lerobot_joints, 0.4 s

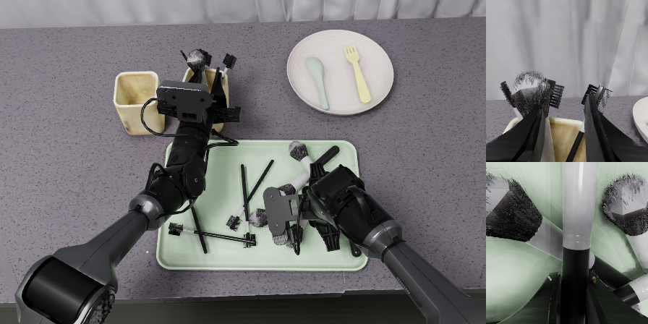R joints 30 100 -79 -11 61 -65, 355 -122 38, 29 -5 -96, 95 17 27, 17. L joints -28 118 -84 -36 -32 28, 567 73 135, 99 -15 -6, -15 -99 3, 35. Camera 8 -2 857, 47 1 -88, 1 -100 -1
{"right_j1.pos": 30.2, "right_j2.pos": 100.1, "right_j3.pos": -79.4, "right_j4.pos": -11.5, "right_j5.pos": 61.0, "right_j6.pos": -64.7, "right_grip.pos": 17, "left_j1.pos": -27.7, "left_j2.pos": 118.1, "left_j3.pos": -83.7, "left_j4.pos": -36.1, "left_j5.pos": -32.0, "left_j6.pos": 28.4, "left_grip.pos": 35}

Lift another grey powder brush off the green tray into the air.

{"right_j1.pos": 30.1, "right_j2.pos": 99.3, "right_j3.pos": -82.8, "right_j4.pos": -11.0, "right_j5.pos": 65.0, "right_j6.pos": -65.7, "right_grip.pos": 0, "left_j1.pos": -28.6, "left_j2.pos": 114.7, "left_j3.pos": -78.8, "left_j4.pos": -36.6, "left_j5.pos": -33.8, "left_j6.pos": 28.5, "left_grip.pos": 36}
